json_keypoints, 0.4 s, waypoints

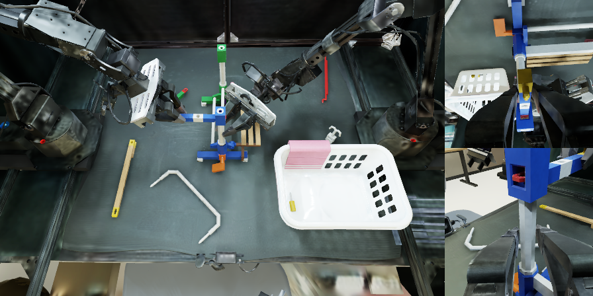R -44 12 137, -70 71 -2, 71 70 -1, 15. L -44 100 196, -2 -48 -88, 100 -2 -1, 12. Camera -399 -5 674, 50 2 -87, 1 -100 -2
{"right": {"points": [40.1, -74.1, 138.6, -56.4, -0.6, 137.0, -31.7, 23.6, 136.6]}, "left": {"points": [-42.5, 158.1, 301.5, -28.6, 99.9, 196.3, -60.1, 100.5, 196.6]}}

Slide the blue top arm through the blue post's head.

{"right": {"points": [40.3, -73.3, 138.6, -50.0, 6.3, 137.1, -35.5, 20.2, 136.9]}, "left": {"points": [-41.8, 163.9, 305.2, -33.6, 102.9, 201.7, -53.6, 103.3, 201.8]}}
